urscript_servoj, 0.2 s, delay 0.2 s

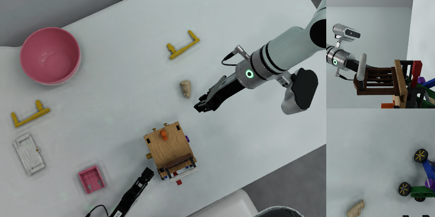R joints 37 66 -140 -91 103 44 178, 314 -137 143, 9 53 -84, -46 77 43, 19. L joints -6 -117 126 17 -159 -87 -109, 234 40 126, 45 -89 -1, 0 1 -100, 41. Camera 171 35 949, 21 -11 -97, -47 -88 0
servoj([0.6514, 1.1568, -2.4502, -1.5832, 1.8034, 0.7666, 3.1048]) # right
rq_move(177) # right
servoj([-0.0990, -2.0499, 2.1923, 0.3023, -2.7680, -1.5192, -1.9034]) # left
rq_move(86) # left

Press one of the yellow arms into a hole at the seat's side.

servoj([0.6730, 1.1787, -2.4497, -1.5498, 1.7611, 0.7774, 2.9350]) # right
rq_move(174) # right
rq_move(87) # left
